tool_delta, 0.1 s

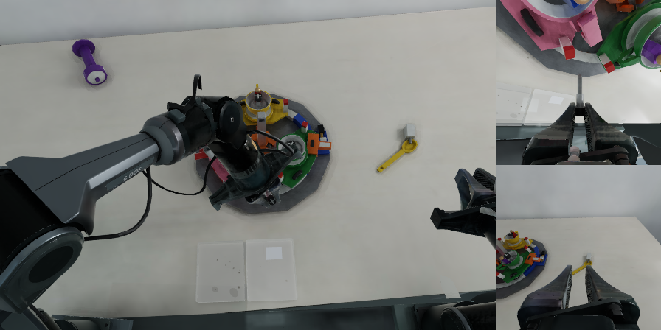R 297 473 200, -5 42 90, 100 2 4, 19. L 15 599 223, 35 92 -16, 85 -25 46, 14. Camera 695, -4 90 43, 100 4 0

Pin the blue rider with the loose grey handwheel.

R500500500500500500499 L501497487495491484486
